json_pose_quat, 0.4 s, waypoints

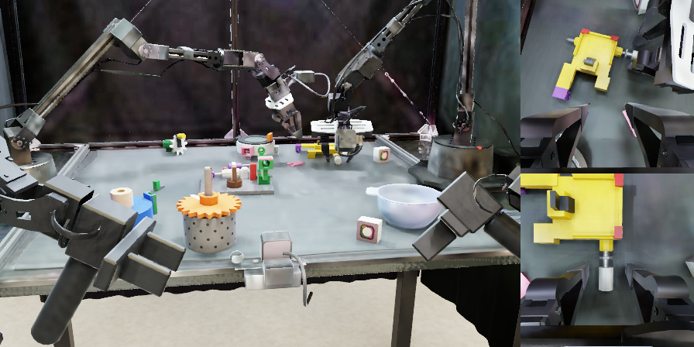R 209 -248 19, 33 -5 -94, -16 -99 0, 42. L 253 -143 71, 5 -52 -85, -100 -10 1, 40. Camera -1022 106 369, 95 -11 -30, -12 -99 0
{"right": {"position": [0.209, -0.248, 0.019], "rotation": [0.014, 0.982, -0.077, 0.169], "gripper": 0.042}, "left": {"position": [0.253, -0.143, 0.071], "rotation": [0.186, 0.713, -0.645, 0.200], "gripper": 0.040}}

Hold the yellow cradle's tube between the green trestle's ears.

{"right": {"position": [0.209, -0.247, 0.019], "gripper": 0.000}, "left": {"rotation": [0.186, 0.714, -0.645, 0.201]}}
